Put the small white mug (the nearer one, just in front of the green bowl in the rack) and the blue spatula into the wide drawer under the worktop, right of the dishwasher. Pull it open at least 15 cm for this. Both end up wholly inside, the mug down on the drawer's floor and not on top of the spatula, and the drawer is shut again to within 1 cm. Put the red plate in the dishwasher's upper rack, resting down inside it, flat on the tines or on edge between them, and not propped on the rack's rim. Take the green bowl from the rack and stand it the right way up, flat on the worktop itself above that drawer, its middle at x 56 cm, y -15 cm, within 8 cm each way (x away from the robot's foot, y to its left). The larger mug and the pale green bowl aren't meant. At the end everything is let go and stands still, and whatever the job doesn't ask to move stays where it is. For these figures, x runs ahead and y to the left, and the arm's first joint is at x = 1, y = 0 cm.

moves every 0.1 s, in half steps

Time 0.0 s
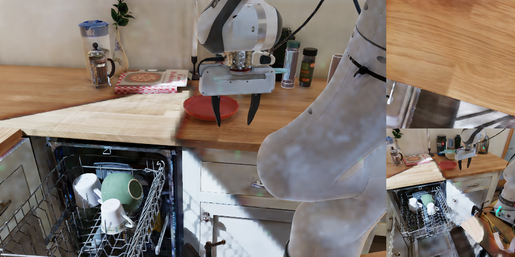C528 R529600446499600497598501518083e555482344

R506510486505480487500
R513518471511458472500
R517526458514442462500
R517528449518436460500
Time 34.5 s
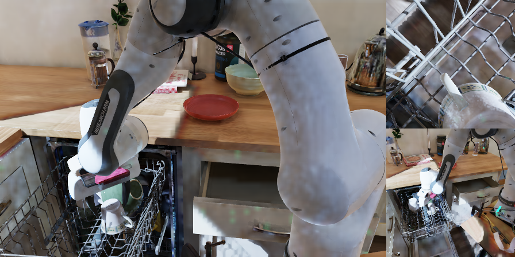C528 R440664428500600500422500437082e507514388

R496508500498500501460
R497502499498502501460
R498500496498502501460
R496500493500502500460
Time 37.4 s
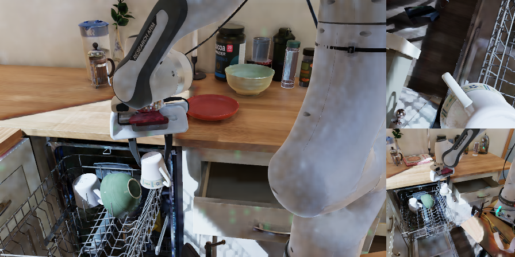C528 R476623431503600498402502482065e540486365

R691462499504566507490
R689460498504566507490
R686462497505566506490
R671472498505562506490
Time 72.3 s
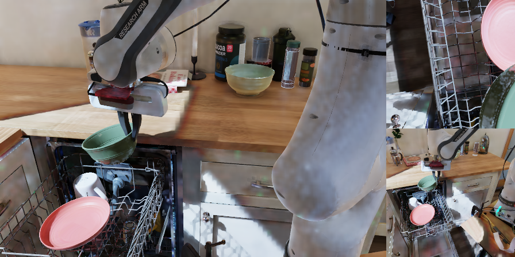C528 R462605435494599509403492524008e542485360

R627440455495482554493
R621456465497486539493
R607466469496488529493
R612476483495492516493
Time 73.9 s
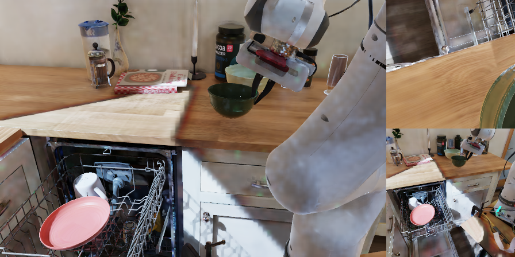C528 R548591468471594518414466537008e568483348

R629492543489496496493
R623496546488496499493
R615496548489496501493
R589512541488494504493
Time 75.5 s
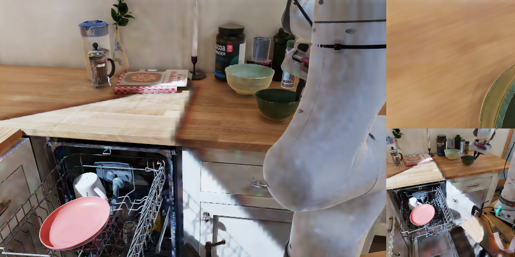C528 R584602486477596517414472543008e558488376

R461508475495488512493
R464508473494490510493
R472506476494492510493
R478506478495496507493
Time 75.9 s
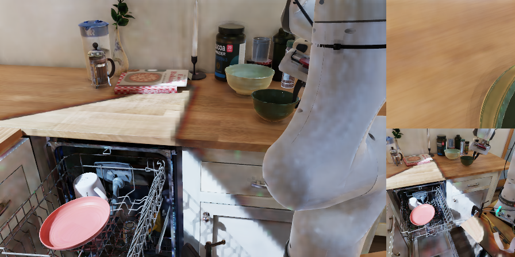C528 R581602485473595515414469541008e558488376

R485504483496498504493
R490504485
R490504485
R496502491
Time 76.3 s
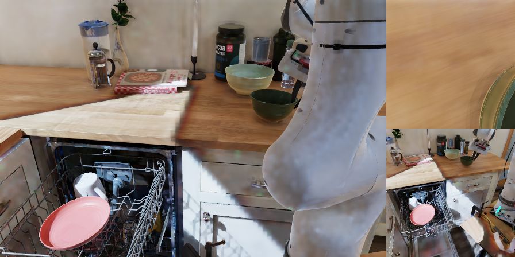C528 R580603484472595514414469540008e558488376

R501500497
R504500500500500500533
R504500500500500500533
R508498503502500499523
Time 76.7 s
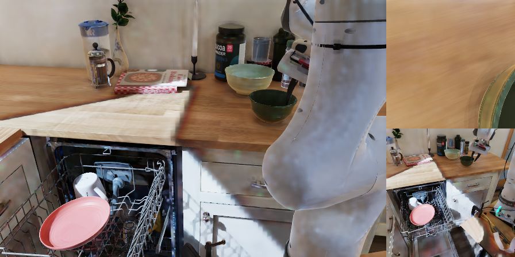C528 R579603483471595513414468540036e558488376

R510498506501500497505
R512498505
R512498507
R512498507
R520470504
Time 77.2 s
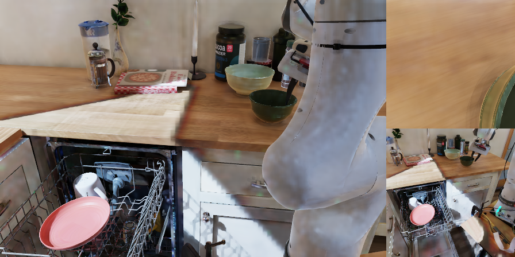C528 R580603483471595513414468540040e558488375

R524442499
R524414490
R522394476
R513380462498504501507
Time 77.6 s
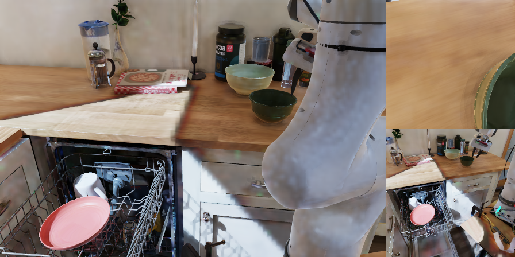C528 R583592483472595514413469538042e561486371

R506376453498504501507
R498382447498504501539
R494390447497504499536
R494426461497504499521
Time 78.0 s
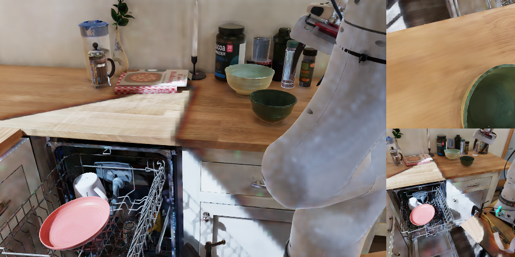C528 R584575477470594514414467538081e566484358

R494460474
R499490485496504496500
R501508488493504495500
R500512491493504495500
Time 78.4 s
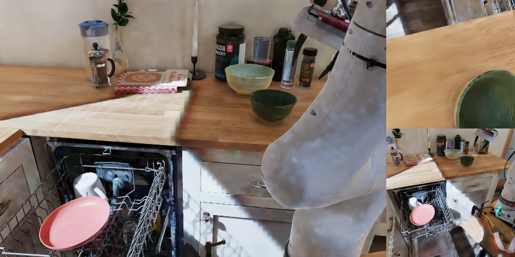C528 R583571476469594515414466538082e568483353

R500512491493506495500
R502508495496504496500
R501504497
hold
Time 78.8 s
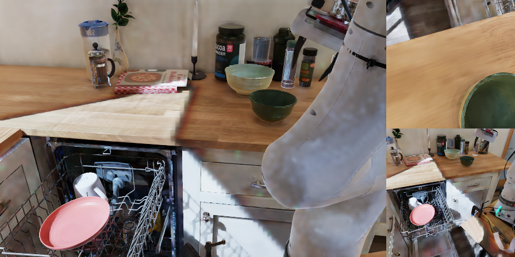C528 R583572475471595513414469540082e568483353

hold
hold
hold
hold
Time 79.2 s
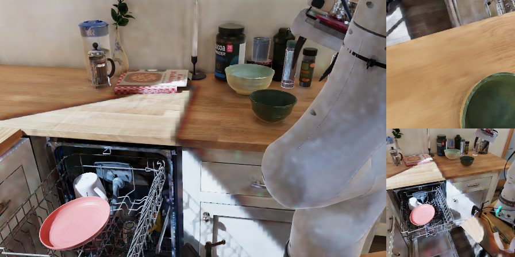C528 R583572475472595513414469540082e568483353

hold
hold
hold
hold
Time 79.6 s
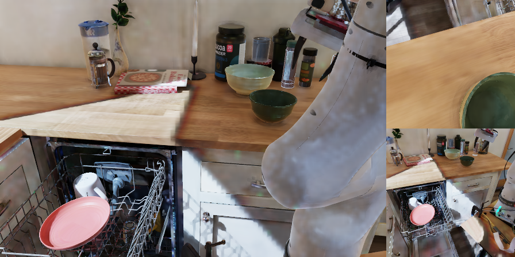C528 R583572475472595513414469540082e568483353

hold
hold
hold
hold
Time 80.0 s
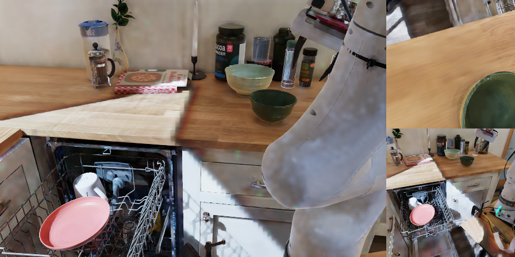C528 R583572475472595513414469540082e568483353

done
